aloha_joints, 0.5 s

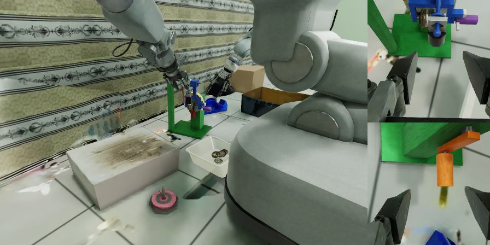R joints -14 26 -59 87 -5 12 -25, 447 -252 171, 29 47 -83, 83 30 47, 56. L joints 23 -25 47 -114 -44 23 17, 365 56 281, 24 -67 -70, -94 -35 1, 45. Camera -261 684 518, 64 -65 -40, -71 -70 0
[0.400, -0.439, 0.813, -1.994, -0.761, 0.404, 0.291, 0.44, -0.237, 0.451, -1.034, 1.511, -0.085, 0.209, -0.442, 0.55]

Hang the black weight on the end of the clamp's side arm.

[0.400, -0.439, 0.813, -1.994, -0.761, 0.404, 0.291, 0.45, -0.230, 0.435, -1.029, 1.532, -0.080, 0.211, -0.447, 0.55]
